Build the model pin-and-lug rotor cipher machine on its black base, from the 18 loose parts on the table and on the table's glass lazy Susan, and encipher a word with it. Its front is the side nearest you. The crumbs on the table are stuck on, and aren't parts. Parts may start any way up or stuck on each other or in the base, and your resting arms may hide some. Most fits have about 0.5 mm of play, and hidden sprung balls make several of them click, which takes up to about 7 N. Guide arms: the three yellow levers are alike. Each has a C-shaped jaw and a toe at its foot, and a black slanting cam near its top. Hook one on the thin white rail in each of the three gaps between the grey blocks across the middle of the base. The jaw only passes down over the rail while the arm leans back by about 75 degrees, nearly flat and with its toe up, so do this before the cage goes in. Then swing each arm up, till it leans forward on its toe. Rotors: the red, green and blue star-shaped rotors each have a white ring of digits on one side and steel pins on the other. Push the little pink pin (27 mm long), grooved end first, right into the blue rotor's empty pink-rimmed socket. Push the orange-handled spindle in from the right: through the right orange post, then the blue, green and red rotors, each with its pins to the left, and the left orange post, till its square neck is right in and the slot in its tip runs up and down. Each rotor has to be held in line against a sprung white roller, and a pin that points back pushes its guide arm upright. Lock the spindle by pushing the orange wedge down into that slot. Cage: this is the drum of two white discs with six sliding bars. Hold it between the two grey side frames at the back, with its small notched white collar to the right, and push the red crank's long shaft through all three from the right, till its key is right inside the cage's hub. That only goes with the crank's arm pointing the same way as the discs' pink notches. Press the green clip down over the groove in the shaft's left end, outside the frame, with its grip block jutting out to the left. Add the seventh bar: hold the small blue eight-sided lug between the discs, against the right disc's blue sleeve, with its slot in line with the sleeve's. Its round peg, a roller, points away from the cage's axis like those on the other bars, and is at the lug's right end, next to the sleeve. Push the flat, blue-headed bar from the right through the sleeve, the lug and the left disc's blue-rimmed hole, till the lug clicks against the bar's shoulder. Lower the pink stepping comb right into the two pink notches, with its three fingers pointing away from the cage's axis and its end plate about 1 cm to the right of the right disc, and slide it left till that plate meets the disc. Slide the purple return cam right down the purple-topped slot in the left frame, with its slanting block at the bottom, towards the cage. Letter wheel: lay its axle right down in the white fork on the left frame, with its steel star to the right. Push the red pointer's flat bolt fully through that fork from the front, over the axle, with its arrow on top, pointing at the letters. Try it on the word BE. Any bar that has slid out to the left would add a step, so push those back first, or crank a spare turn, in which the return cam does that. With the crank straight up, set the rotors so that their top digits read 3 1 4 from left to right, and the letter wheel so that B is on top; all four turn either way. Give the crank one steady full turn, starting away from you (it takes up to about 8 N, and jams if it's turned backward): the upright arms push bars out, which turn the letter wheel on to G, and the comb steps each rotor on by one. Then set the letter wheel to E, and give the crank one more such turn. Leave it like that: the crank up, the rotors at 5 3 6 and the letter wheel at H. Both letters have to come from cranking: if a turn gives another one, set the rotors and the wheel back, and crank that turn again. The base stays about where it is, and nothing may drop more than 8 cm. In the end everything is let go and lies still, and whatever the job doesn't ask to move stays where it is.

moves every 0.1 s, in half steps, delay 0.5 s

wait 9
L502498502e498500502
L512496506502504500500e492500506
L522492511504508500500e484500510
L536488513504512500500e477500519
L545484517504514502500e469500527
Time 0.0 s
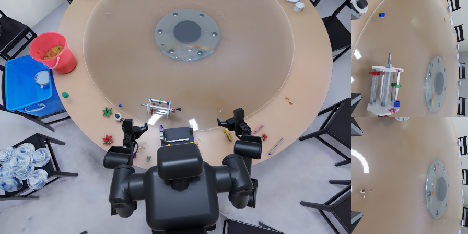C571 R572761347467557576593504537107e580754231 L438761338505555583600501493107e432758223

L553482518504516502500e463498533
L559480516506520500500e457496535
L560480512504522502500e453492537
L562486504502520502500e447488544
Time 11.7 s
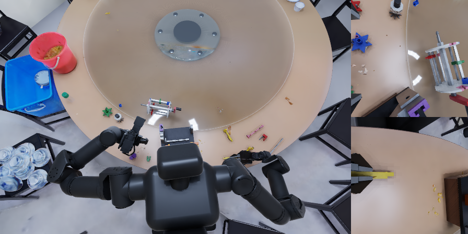C571 R590811285435576502503500600008e613722218 L440763316498592538590518461107e376712257

hold
R500480500
R500458500
R481446529500498504492
R462446555500498510492
R456460567502496510492
R458476561500496510492
R458480559500496510492
R471486543502498506492
R469488543502498508492
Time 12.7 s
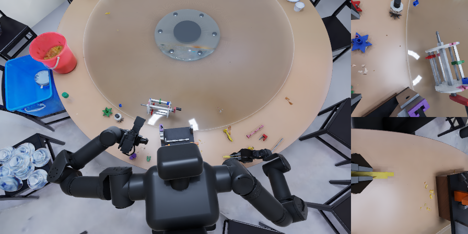C571 R588803289433574501503501600008e614720217 L440763316498592538590518461107e376712257

R462488551500498510492
R458486561500496510492
R471490543500496506492
R471492545502498506492
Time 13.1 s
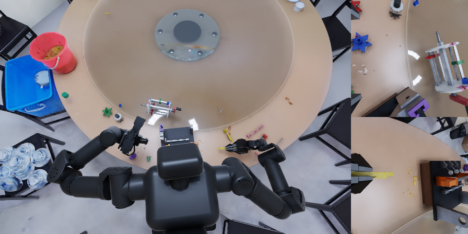C571 R580798301428570500501501600008e616724225 L440763316498592538590518461107e376712257

R464492553500498510492
R458488561500496510492
R471492545502498506492
R471492545502498508492
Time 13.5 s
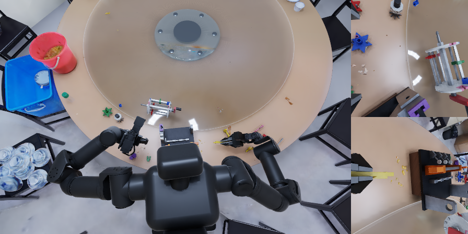C571 R573796310424565499500501600008e617728233 L440763316498592538590518461107e376712257

R464492553500498510492
R456488563500498510492
R469490545500498508492
R469492545502498508492
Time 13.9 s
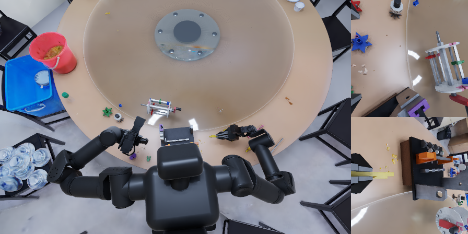C571 R566795320421561498498501600008e615733242 L440763316498592538590518461107e376712257

R462494555500498510492
R456490563500498510492
R469492545502498508492
R469492545502498508492
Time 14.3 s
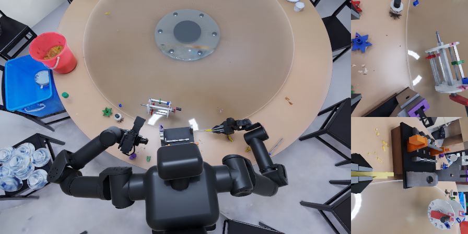C571 R559794330417556496497502600008e612738251 L440763316498592538590518461107e376712257

R464494553500498508492
R456490563500498510492
R469492545500498508492
R469492545502498508492
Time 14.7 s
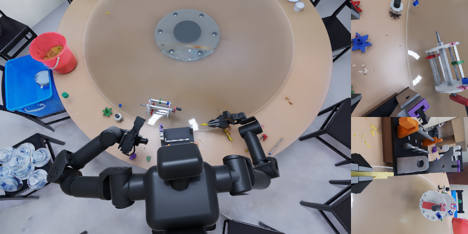C571 R552793340414551495496502600008e606743261 L440763316498592538590518461107e376712257

R464494555502498510492
R456492559502498510492
R469492545500498506492
R475492537500498506492
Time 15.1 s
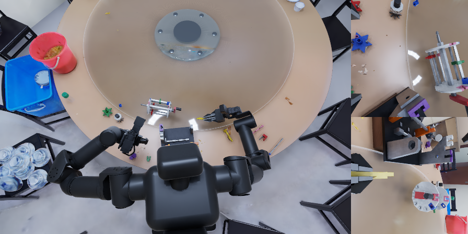C571 R545792350411545494494502600008e600747271 L440763316498592538590518461107e376712257

R477496535500498506492
R477496531500498506492
R481494527e487486534
R485496522502500504492e493486528
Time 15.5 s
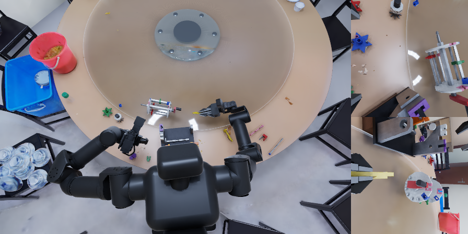C571 R539791360409540493493501600008e592748281 L440763316498592538590518461107e376712257

R490498516
R490498512
R490496510
R490498510500498502492
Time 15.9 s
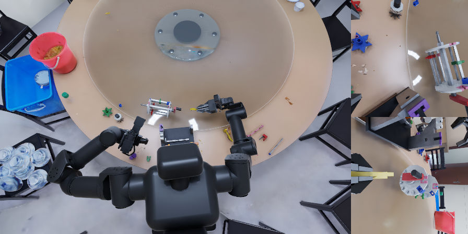C571 R534790366407536493492501600008e586746289 L440763316498592538590518461107e376712257

R490498510
R490498510
R492498508
R494498504
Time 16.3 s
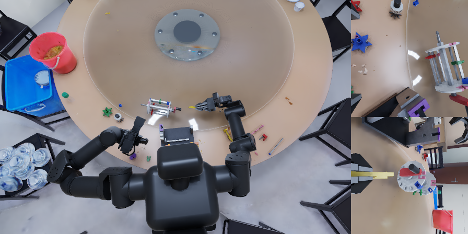C571 R532790370407535493492501600008e585744293 L440763316498592538590518461107e376712257

hold
hold
hold
hold
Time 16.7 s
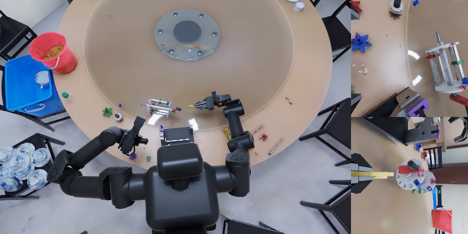C571 R531790371406534492492501600008e583743296 L440763316498592538590518461107e376712257

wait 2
L510500516502502496460
L521498531506502490460
L533496549508502484460e509510522
L538492559509502482460e511510528
L530492551510502486468
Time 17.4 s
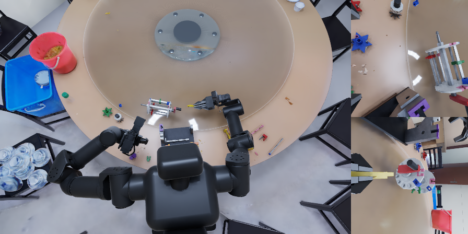C571 R531790372406534492492501600008e582743297 L440763316498592538590518461107e376712257

L531494549508504486481
L538490557510504484494
L542488563512504484500
L525492539506504490500
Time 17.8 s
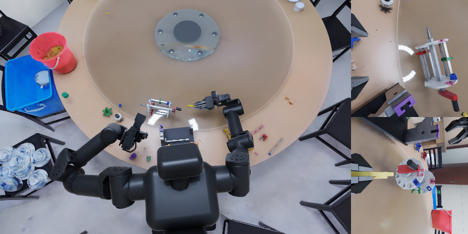C571 R531790372406534492492501600008e582743297 L445763323507591542591512460059e378715260

L525492537506506490500
L536488553510508488500
L544488561510508486500
L527490537506506492500
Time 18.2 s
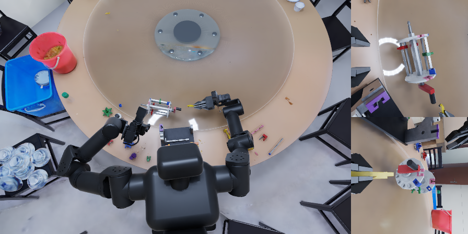C571 R531790372406534492492501600008e582743297 L452762334518587547591504458034e381720265

L527492535506508492500
L541492549508512490500
L548488557508514488500e525504539
L529492535506508492500e507490524
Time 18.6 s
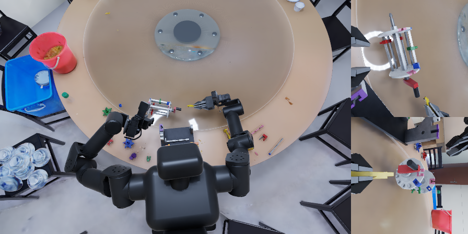C571 R531790372406534492492501600008e582743297 L459761343527582550588499453034e386725270

L529496531506510496500
L547500541506518496500
L557496548506520494500
L535496529504512496500
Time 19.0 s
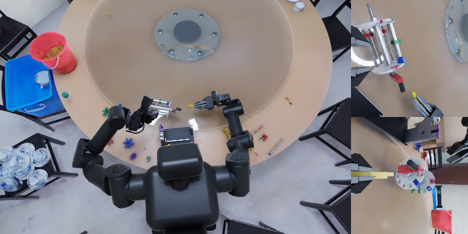C571 R531790372406534492492501600008e582743297 L466760352537578551584495447034e392729276

L535500525504514498500e509482528
L553504534504524498500e517478542
L553504534504524500500
L557508530504526502500
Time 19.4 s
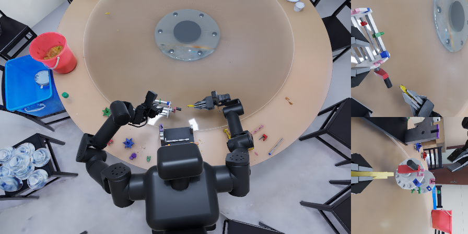C571 R531790372406534492492501600008e582743297 L474759361545573550578494438034e395729282

L561514528502530504500
L545510519502522504500
L542514515500522508500
L552522514498530512500
